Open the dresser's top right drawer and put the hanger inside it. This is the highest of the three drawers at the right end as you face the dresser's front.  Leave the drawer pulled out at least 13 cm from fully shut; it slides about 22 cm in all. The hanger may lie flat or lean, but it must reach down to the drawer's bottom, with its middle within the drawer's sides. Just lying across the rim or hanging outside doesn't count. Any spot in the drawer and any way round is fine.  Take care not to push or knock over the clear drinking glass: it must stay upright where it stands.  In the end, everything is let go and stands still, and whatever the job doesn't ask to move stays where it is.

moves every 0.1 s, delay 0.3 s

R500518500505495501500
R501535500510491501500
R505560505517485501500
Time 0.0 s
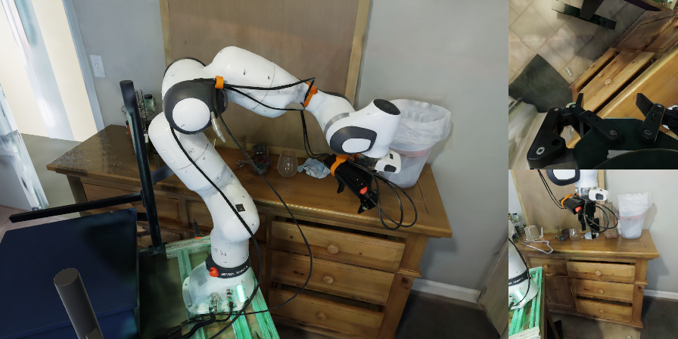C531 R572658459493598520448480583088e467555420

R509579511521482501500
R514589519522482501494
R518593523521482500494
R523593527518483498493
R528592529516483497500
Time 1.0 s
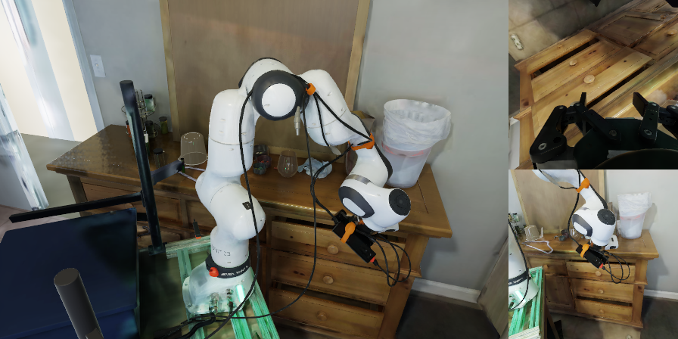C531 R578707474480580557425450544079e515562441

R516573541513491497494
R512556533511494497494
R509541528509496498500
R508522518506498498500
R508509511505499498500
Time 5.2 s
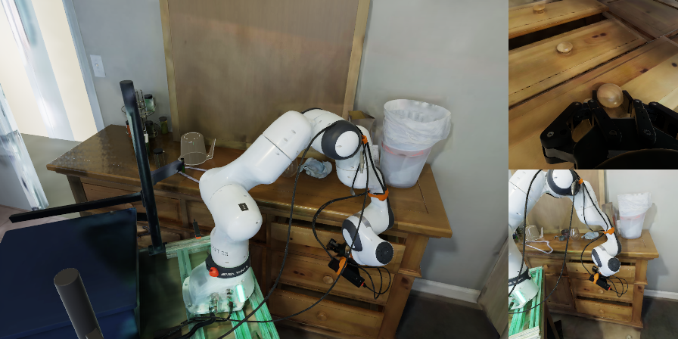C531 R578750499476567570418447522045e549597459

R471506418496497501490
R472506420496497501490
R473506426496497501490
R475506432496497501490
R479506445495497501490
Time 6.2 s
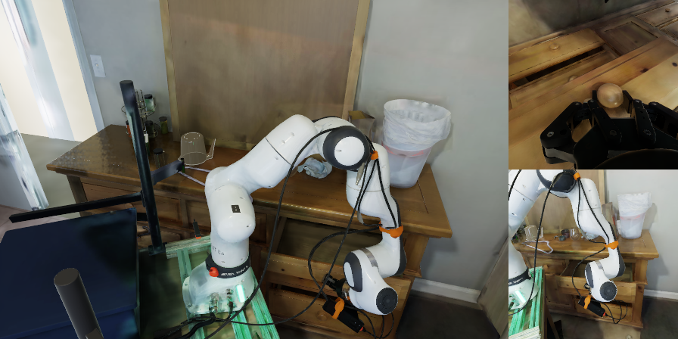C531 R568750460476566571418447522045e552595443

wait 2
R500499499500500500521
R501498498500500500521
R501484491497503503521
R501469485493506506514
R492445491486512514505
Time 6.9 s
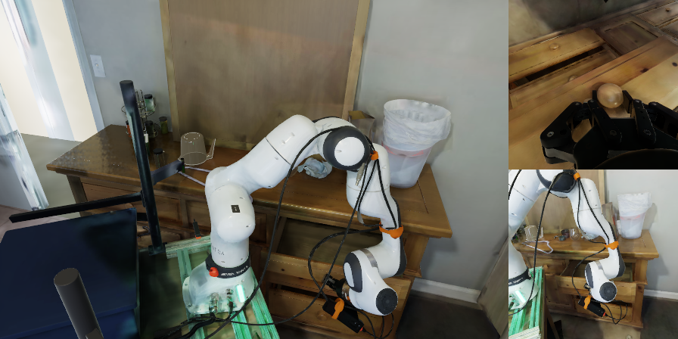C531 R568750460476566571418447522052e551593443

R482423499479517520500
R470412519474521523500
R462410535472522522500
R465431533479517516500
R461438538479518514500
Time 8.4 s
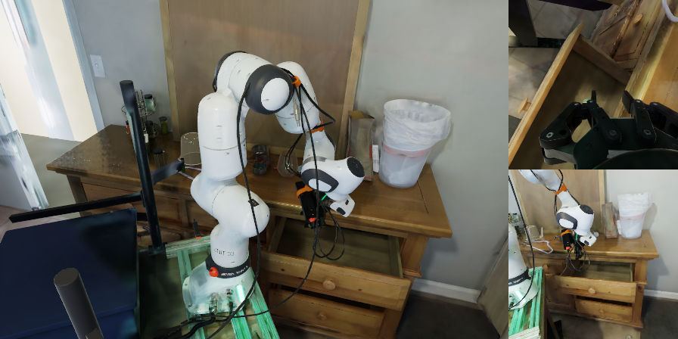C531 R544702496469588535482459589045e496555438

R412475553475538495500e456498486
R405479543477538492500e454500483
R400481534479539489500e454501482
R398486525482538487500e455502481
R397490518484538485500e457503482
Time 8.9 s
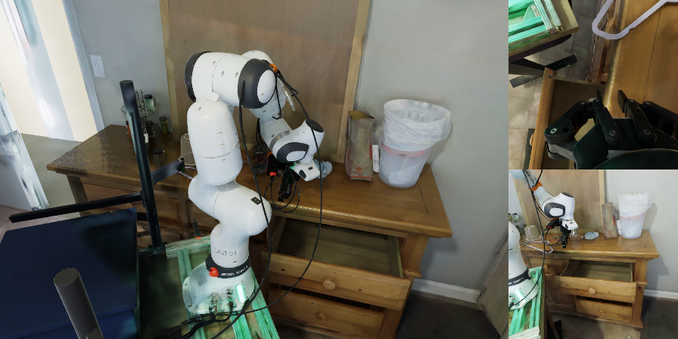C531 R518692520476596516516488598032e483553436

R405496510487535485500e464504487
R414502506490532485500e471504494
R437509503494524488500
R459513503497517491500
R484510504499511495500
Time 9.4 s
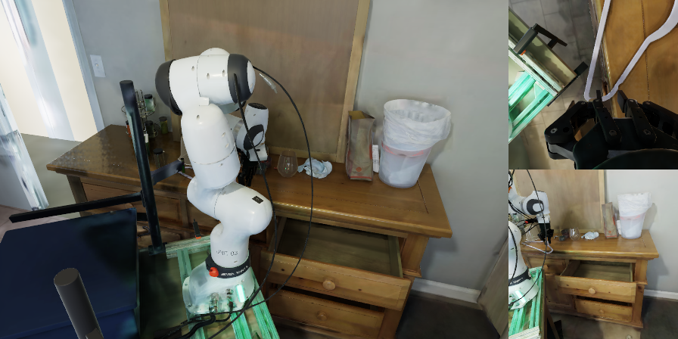C531 R483690527492600502550502587032e472554434

R497507505500508498500
R503505505500505499500
R503503505500504499500
R501501505
R500500506
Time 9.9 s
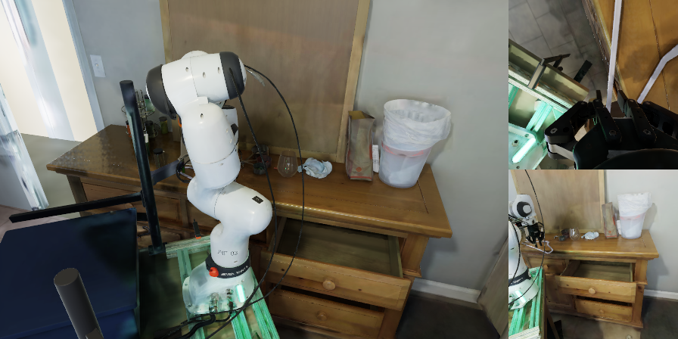C531 R473693526499600500561501579032e468554435

R499499505
R499500504
hold
hold
hold
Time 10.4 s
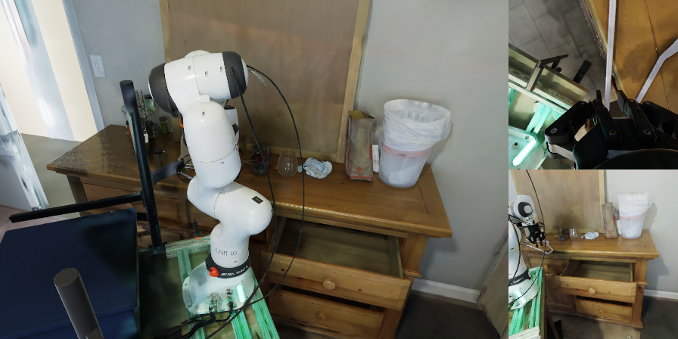C531 R473693527500600500563500578032e469554436

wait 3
R500502500
R499505501
R498507502
R498507501
R498508502500499501500
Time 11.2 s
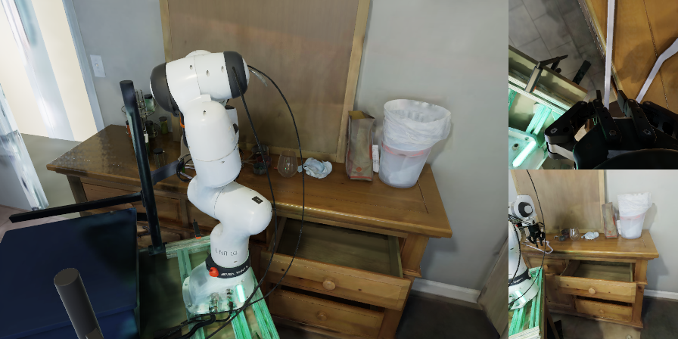C531 R473694528500600500563500578032e470554437

R497509502
R497509503
R497510502
R497510502
R497510502
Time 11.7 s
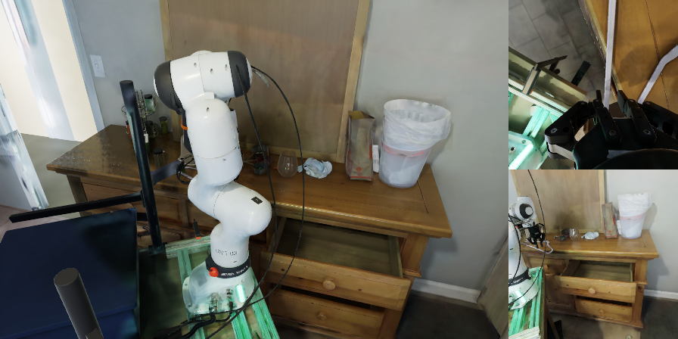C531 R472696528500600500562500578032e471554440

R498510502
R498511501
R499510501
R499509500
R499508500
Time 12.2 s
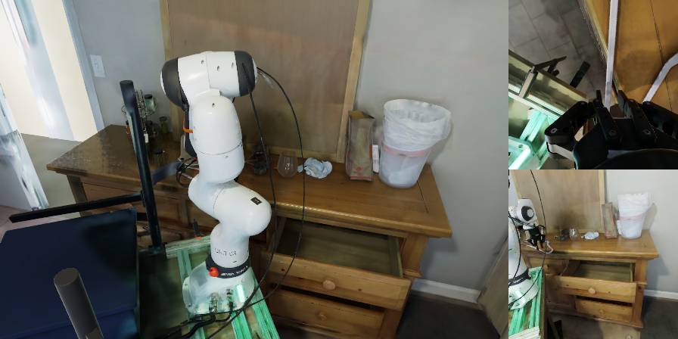C531 R472700529500600500562500579032e474554444

R499508500
R500507500
R500507500
R500507500
R499508499
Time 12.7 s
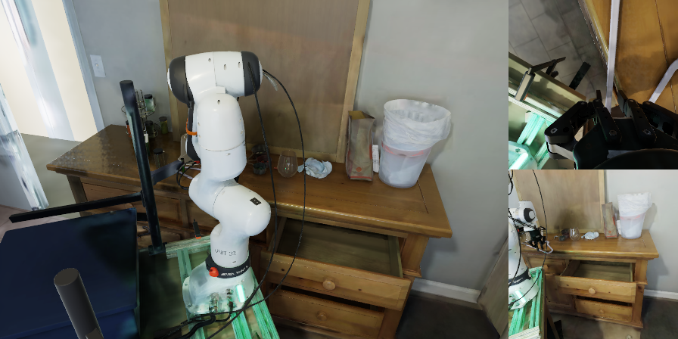C531 R471703529500600500562500579032e477555448

R499510498
R500500500500500500500
R500500500
hold
hold
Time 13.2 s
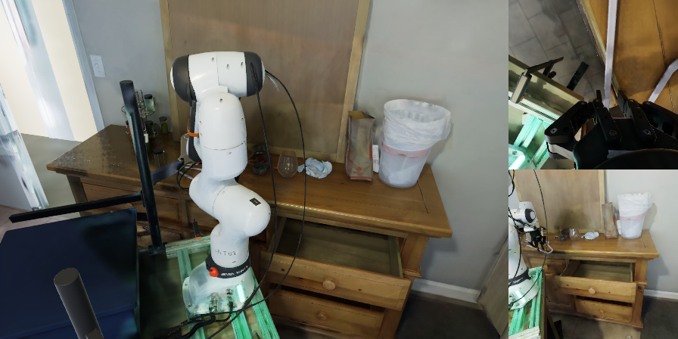C531 R472703530501600501562498579032e478555449

R500500499500500500468
R500500499500500500468
R500500498500500500471
R500501498500500500480
R500501498500500500489
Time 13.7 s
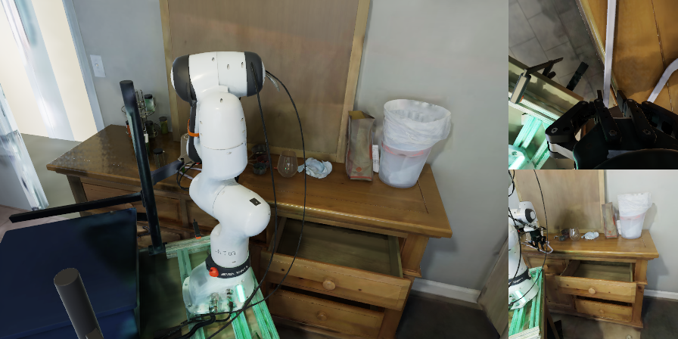C531 R472703531501600502562498579020e478555449

R500501498500500500490
R500501498500500500490
R500501498
R500501498
R500501498
R500501498
R501501498
R501501498
R501501498
R501500498
R501500498
R501500498
R501500498
R501500498
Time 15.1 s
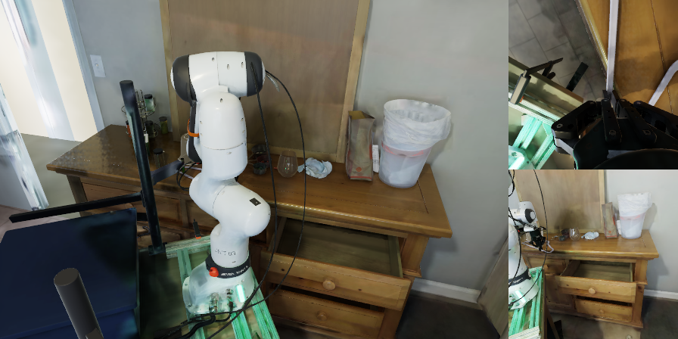C531 R472703531501600502562498578010e478555449

R500495497
R500490497
R498485491
R496480487
R494479479
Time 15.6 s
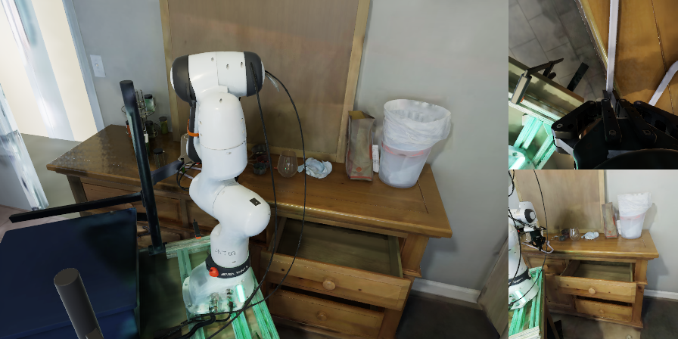C531 R472703530500600502562499578010e477555447

R493480474500498497490
R500475471498497496490
R507470472495497496490
R517464478492496496490
R523461484491495496490
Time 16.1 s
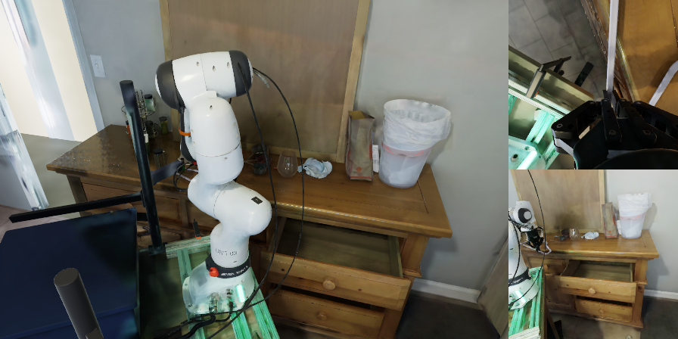C531 R469701521499600499562501578010e470554438

R527462488491495497490
R529463491491495498490
R532466492491495498490
R535468492492494499490
R539470491492494499490
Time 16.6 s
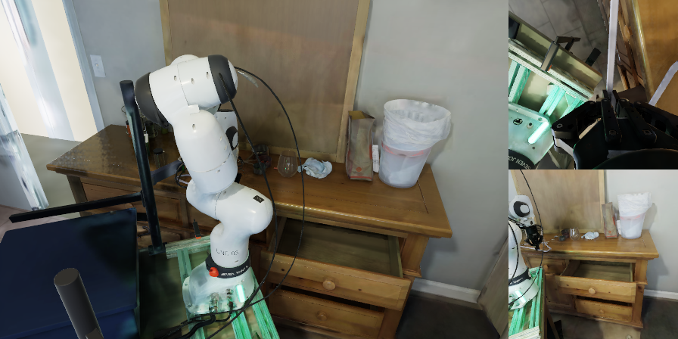C531 R477692511503599488560508580010e463555426

R541472489493494499490
R543473488494495499490
R544475486494495499490
R546476484495495499490
R547477483495495500490
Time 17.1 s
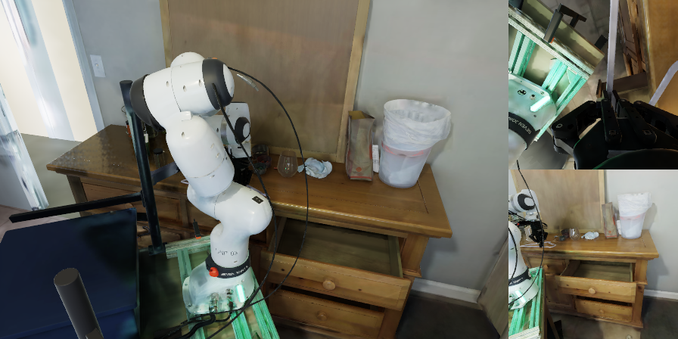C531 R489686506504598479556515582010e462556423

R548478482496495500490
R549480480496495500490
R550481479496495500490
R550483477496495500490
R550484476497495500490e497501501
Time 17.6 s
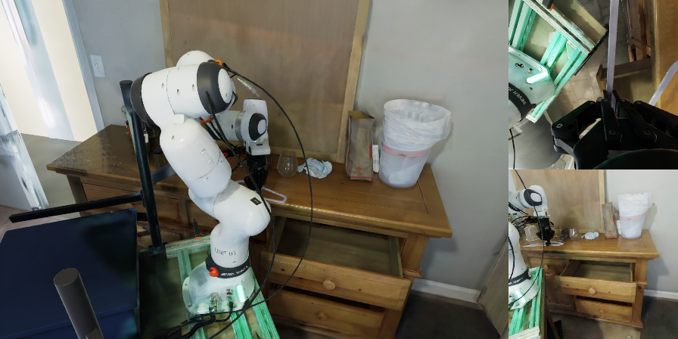C531 R503682500503597475552520583010e461556422

R550485475497495500490e498500502
R550485473497495500490
R551486472498495500490
R551486470498495500490
R551487470498495501490
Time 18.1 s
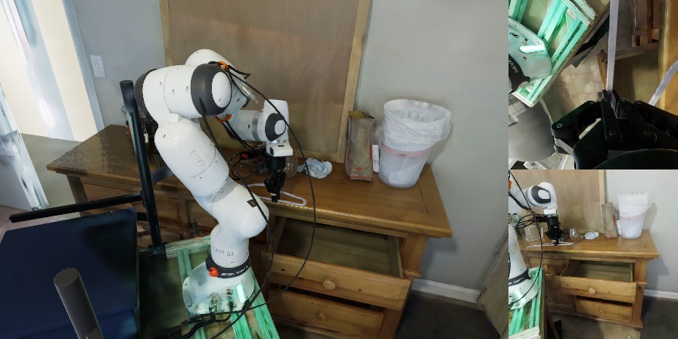C531 R521680491502596472547523585010e462556423

R552489469499494501490
R553490469500494501490
R555491469500494500490
R556493468501495500490
R556495466501495501490
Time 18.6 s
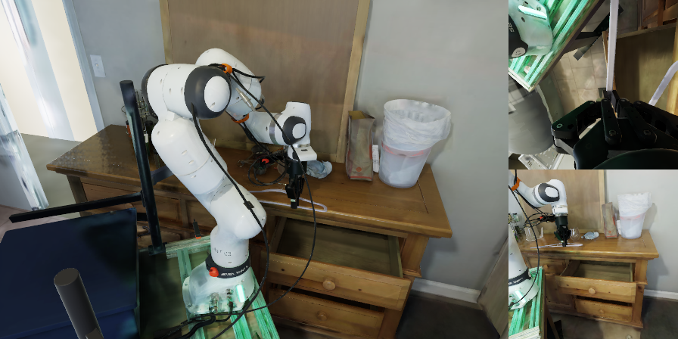C531 R537678479500596472542526587010e463555424

R557496464501494501490
R558497461501494502490
R558498458502494502490
R558501455502494502490
R557504453502494502490
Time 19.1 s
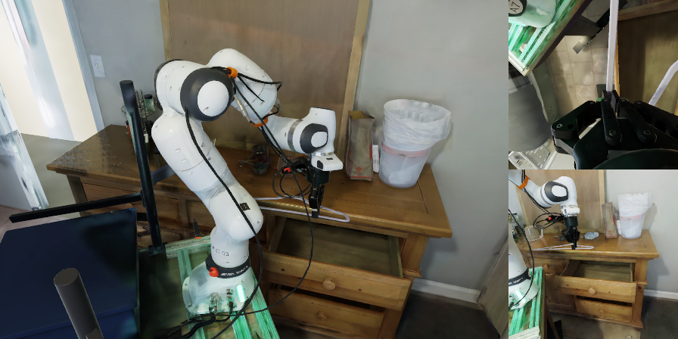C531 R553678466499597475537524590010e467555425

R555508453501494502490
R553512453501495502490
R550518457499495502490
R549523461498495502490
R545531470495496502490
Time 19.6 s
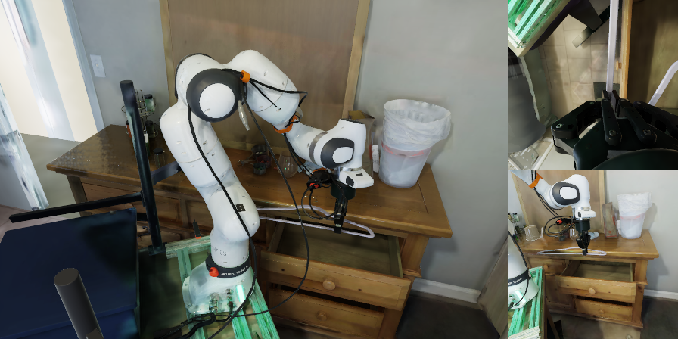C531 R568681450497598481531519593010e476553427

R543537477493497502490
R538536486493497502490
R534533491493498502490
R528521493494499501490
R524510493494499499490
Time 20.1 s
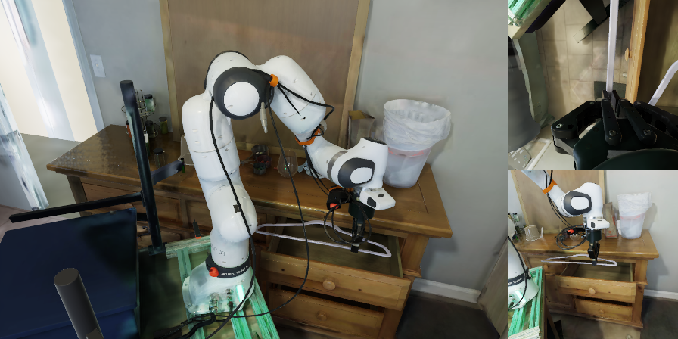C531 R578691441495598480527521594010e490553431

R520501493495500498490
R517496493496500497490
R515495494496500497490
R515495493496500497490
R512496494497501498490
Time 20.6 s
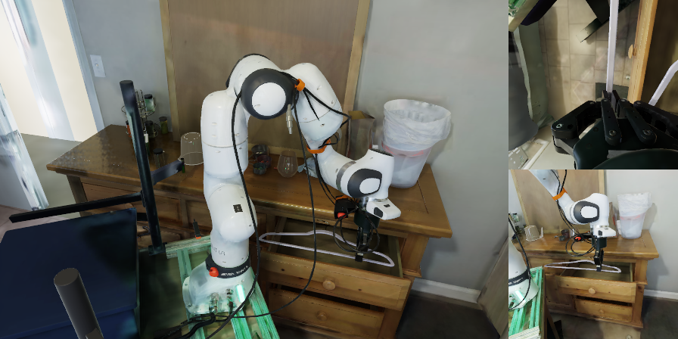C531 R582699441492597477525524594010e502556435

R508498496
R504500497
hold
hold
R497500501
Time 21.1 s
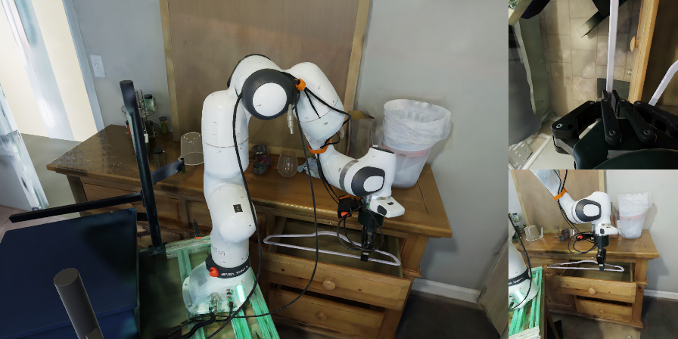C531 R586697439495597475526526593010e503556435

R497499501
R498499500
R498498499
R499498499
hold
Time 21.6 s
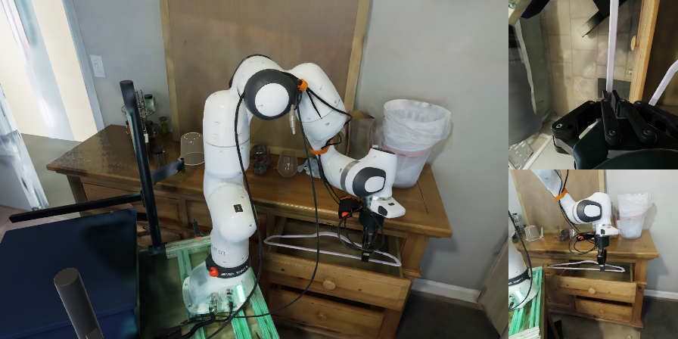C531 R586698440494596474526526593010e504556435

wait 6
R502514507499499501490
R505529513497499502490
R511544528495499503490
R518557540493499504490
R523559549495498504490
